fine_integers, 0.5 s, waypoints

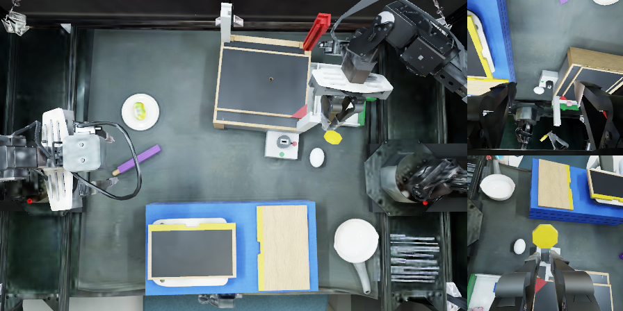R 105 -203 240, -59 17 -79, -1 98 22, 11. L 30 214 293, 6 -49 -87, 99 13 0, 64. Camera -4 5 848, 8 -2 -100, 0 -100 2
10484,-20327,23979,1021,-25030,-2752,1128,2971,21352,29251,17966,20414,-4774,6420

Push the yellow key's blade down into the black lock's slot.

5644,-12108,26155,2237,-20969,-3812,0,1843,12908,29008,19760,20286,-3388,6420
